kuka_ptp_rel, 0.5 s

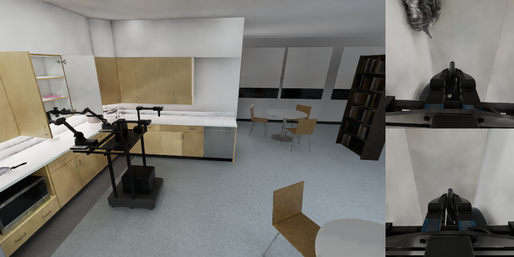R joints 14 48 -51 80 -18 7, 760 -177 460, 100 -8 5, 5 -3 -100, 13. L joints -14 51 -55 -95 -17 7, 770 179 442, 100 7 1, -1 -2 100, 14. Camera -1610 2239 1136, 10 -94 -33, -99 -11 0

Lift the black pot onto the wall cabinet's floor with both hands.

R: PTP_REL {A1 -0.17, A2 3.26, A3 -3.94, A4 2.17, A5 0.20, A6 -2.25}
R: GRIP(0.0)
L: PTP_REL {A1 0.11, A2 3.24, A3 -3.91, A4 -1.90, A5 -0.11, A6 1.93}
L: GRIP(0.0)
